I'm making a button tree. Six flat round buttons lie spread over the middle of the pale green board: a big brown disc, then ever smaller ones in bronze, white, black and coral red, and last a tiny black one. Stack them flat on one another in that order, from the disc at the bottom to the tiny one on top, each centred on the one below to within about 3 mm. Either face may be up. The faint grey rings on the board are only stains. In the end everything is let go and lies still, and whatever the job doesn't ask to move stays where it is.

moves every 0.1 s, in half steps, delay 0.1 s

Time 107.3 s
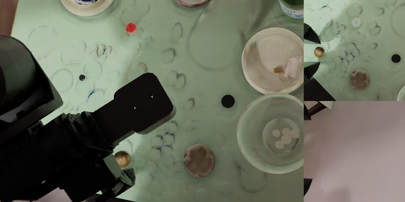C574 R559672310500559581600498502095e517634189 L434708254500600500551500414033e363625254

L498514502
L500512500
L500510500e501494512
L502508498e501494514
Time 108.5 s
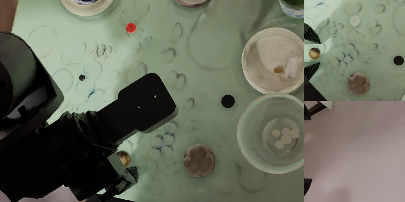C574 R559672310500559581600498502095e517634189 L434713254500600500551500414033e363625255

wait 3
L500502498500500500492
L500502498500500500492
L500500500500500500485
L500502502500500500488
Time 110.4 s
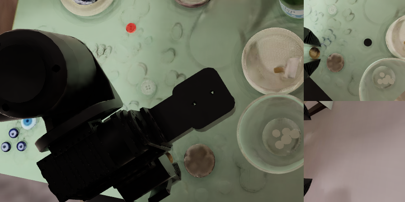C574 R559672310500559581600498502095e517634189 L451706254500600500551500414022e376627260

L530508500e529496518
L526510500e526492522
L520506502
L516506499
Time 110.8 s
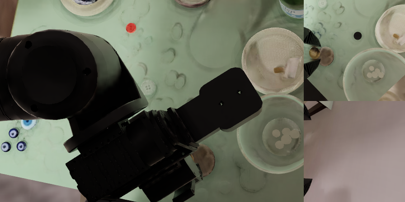C574 R559672310500559581600498502095e517634189 L456707254500600500551500414022e382627263

L516506499
L516506499
L514504501e513490517
L508506501e508488521
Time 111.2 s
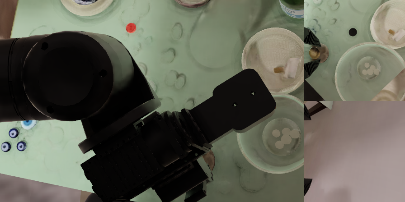C574 R559672310500559581600498502095e517634189 L459708253500600499551499414022e385627263

L502508502
L500506500
hold
hold
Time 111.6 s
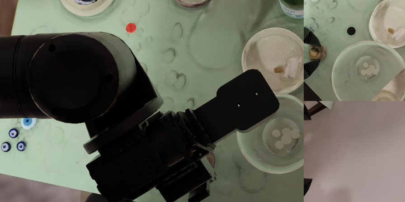C574 R559672310500559581600498502095e517634189 L460710254500600500551500414022e386626266

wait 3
L500504500
L500508502
L498506500
hold
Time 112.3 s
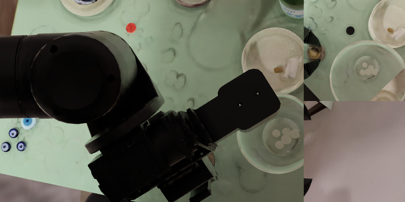C574 R559672310500559581600498502095e517634189 L460710254500600500551500414022e386626266

hold
hold
L500500500500498500515
L500500500500498500515
L500492500500500500512
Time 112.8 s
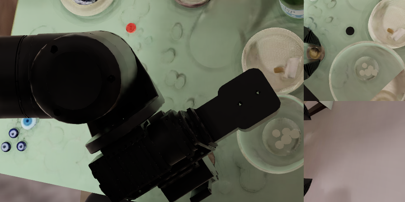C574 R559672310500559581600498502095e517634189 L460710254500600500551500414024e386626266

L500484498500500500505
L487476517500514500492
L473472540500528500491e490462553
L463478563502530500493e487452561
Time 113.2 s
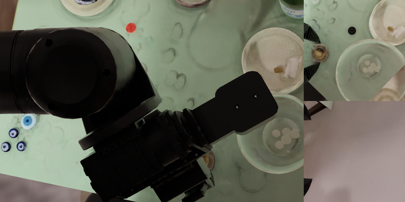C574 R559672310500559581600498502095e517634189 L458707255500600499545499411032e385624268

L458484569502530500500
L468492552502522500500
L472498548502520500500
L471504542502522500500
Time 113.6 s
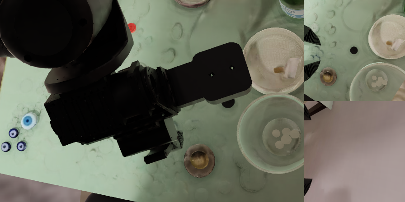C574 R559672310500559581600498502095e517634189 L451705266500600499527499404028e383616277

L470504548504518500500
L482502527500512500500e495462534
L486506521500512500500e501460534
L484510525502514500500
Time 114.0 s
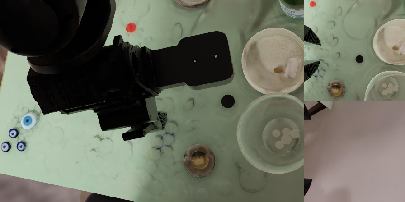C574 R559672310500559581600498502095e517634189 L447706271501600499517499401028e381612281

L484510523502512500500
L489508515500510500500
L491506513500508500500e505476518
L491506513502506500500e507476519
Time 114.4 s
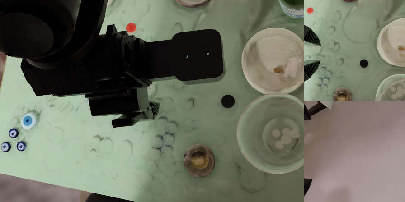C574 R559672310500559581600498502095e517634189 L445709275501600499507499400028e381607285

L491504513502506500500
L498506506
L500510502
L500508502
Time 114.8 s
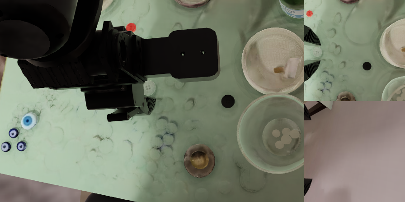C574 R559672310500559581600498502095e517634189 L443710277501600500504500400028e382604287

hold
hold
hold
L502506498
L502512498
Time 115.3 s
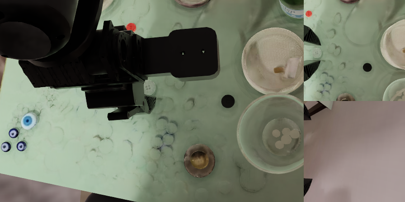C574 R559672310500559581600498502095e517634189 L443711278501600500504500400028e382604287

L500512496
L500506498
L500504498
hold
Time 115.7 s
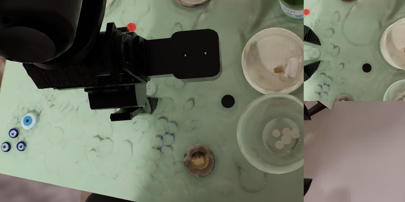C574 R559672310500559581600498502095e517634189 L443712277501600500504500400028e382605287

hold
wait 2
L500502498500500500493
L500502500500500500493
L500500500500500500488
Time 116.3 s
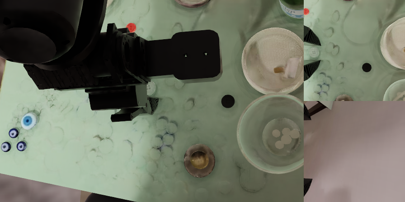C574 R559672310500559581600498502095e517634189 L444712277501600500504500400025e382605287

L500500502502500500490
L500496502500500500493
L498496502
L500488502500500500495
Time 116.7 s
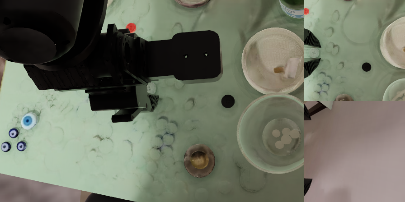C574 R559672310500559581600498502095e517634189 L444712277501600500504500400019e383605287

L500482502502500500495
L515470485502500500506
L527462466e520496506
L542468447e532504501
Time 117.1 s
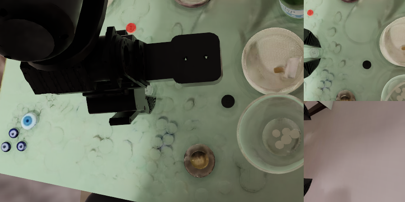C574 R559672310500559581600498502095e517634189 L445708275500600500504500400019e383605287

L544476447
L534486457
L529496458
L529500460
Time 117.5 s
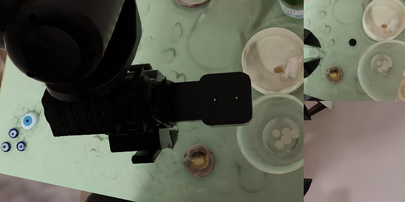C574 R559672310500559581600498502095e517634189 L452704265500600501503501400019e389607286

L531500458
L518502473
L512506479
L512510481
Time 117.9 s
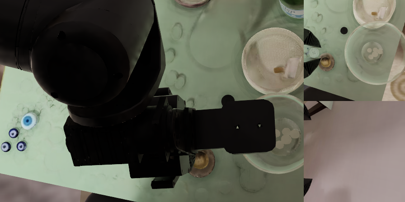C574 R559672310500559581600498502095e517634189 L457704259501600500504500400019e394610284

L512510481
L509508487
L507508489
L507506489
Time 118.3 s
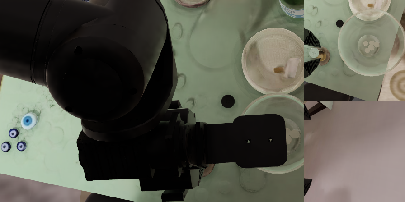C574 R559672310500559581600498502095e517634189 L459706255500600500504500400019e397612282

L505506490
L502508494
L500510498
L500506500
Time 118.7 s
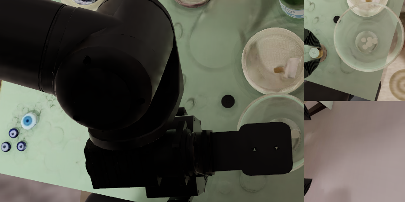C574 R559672310500559581600498502095e517634189 L460707254500600500504500400019e398612281

hold
hold
hold
L500506500
L500512500
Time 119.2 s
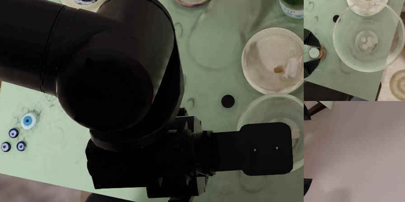C574 R559672310500559581600498502095e517634189 L460708254500600500504500400019e398613281

L498510500
L498504500
hold
hold
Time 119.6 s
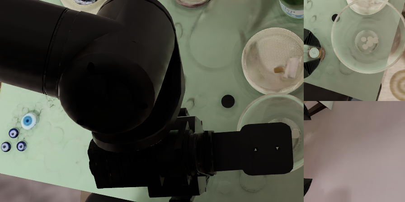C574 R559672310500559581600498502095e517634189 L460710254500600500504500400019e398613281

hold
L500500500500500500515
L500500500500500500515
L500492500500500500512
L500484500500500500505
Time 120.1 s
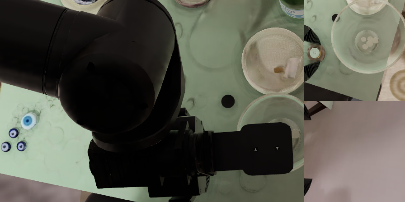C574 R559672310500559581600498502095e517634189 L460709254500600500504500400030e398613281

L508472521498500500492
L518464546500500500491
L527476566502500498493
L527492560
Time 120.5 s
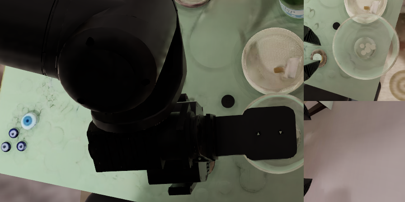C574 R559672310500559581600498502095e517634189 L462705258500600499503499400026e399610283

L522498556
L514498531
L510506523
L510512521
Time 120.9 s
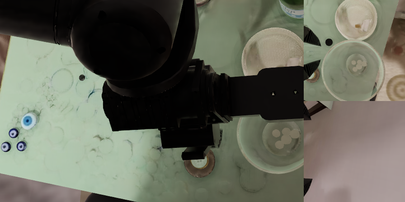C574 R559672310500559581600498502095e517634189 L465705266500600499503499400025e402607285

L510512523
L509510519
L507510517
L505508514
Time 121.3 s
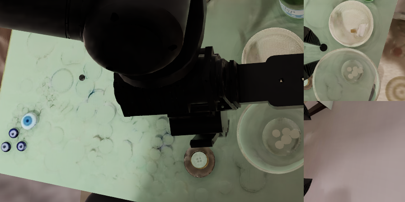C574 R559672310500559581600498502095e517634189 L467708270500600499503499400025e404607285

L505506514
L503508508
L502510506
L500506502
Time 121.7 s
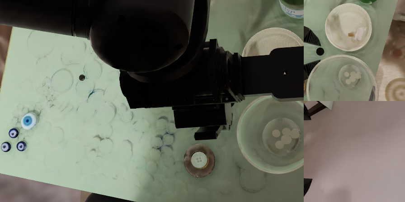C574 R559672310500559581600498502095e517634189 L468710272500600500503500400025e405606285

hold
hold
hold
L502506500
L502512500
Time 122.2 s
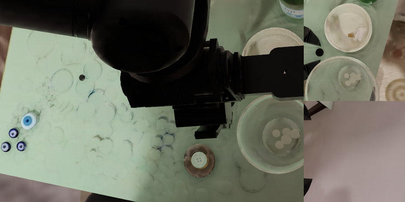C574 R559672310500559581600498502095e517634189 L468710272500600500503500400025e406606285

L502512500
L500506498
L500504498
hold
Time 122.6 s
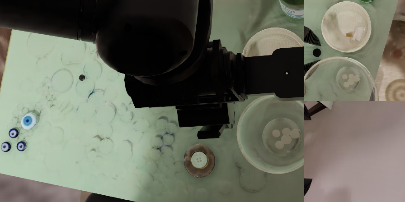C574 R559672310500559581600498502095e517634189 L468712272500600500503500400025e406607285

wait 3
L500500500500500500493
L500498500500500500493
L500498500500500500488
L500500502500500500491
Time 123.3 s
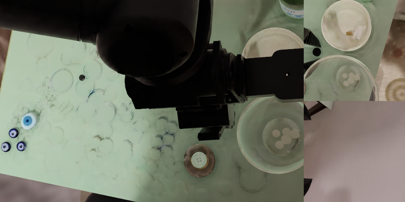C574 R559672310500559581600498502095e517634189 L468712271500600499503499400019e406607284

L500500504502500500493
L500500504
L500492502
L500486500
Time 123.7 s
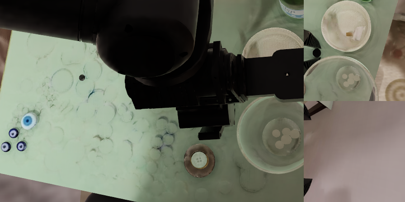C574 R559672310500559581600498502095e517634189 L468712272500600500503500400015e406607284

L492466477498500500506
L479450460
L476462446
L478482444
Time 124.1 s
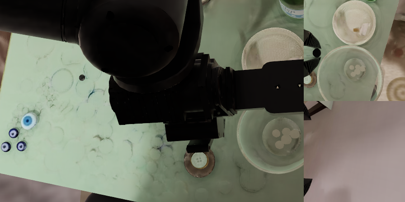C574 R559672310500559581600498502095e517634189 L466706268500600501503501400015e403607285

L478490450
L487494467
L490504475
L490510477
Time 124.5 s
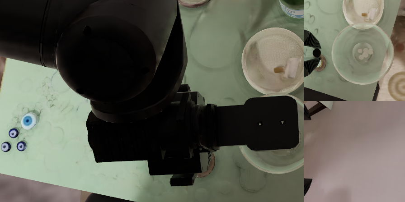C574 R559672310500559581600498502095e517634189 L462704260500600500503500400015e399610284

L488512479
L489510483
L491508485
L491506485
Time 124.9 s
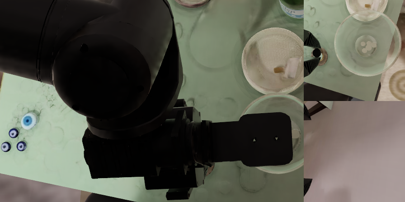C574 R559672310500559581600498502095e517634189 L460706256500600500503500400015e397612282

L493506487
L494508494
L496510498
L498506498
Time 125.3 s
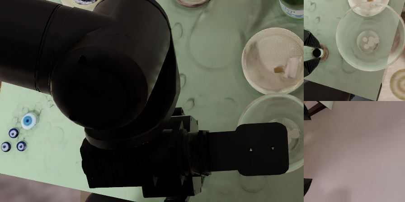C574 R559672310500559581600498502095e517634189 L460707254501600500503500400015e397613281

hold
hold
hold
L498506500
L498510502
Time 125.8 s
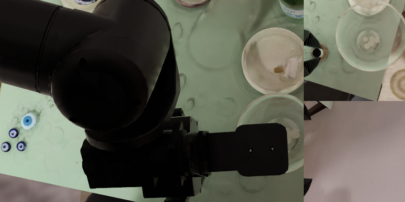C574 R559672310500559581600498502095e517634189 L459708254500600500503500400015e397613281

L498508502
hold
hold
hold
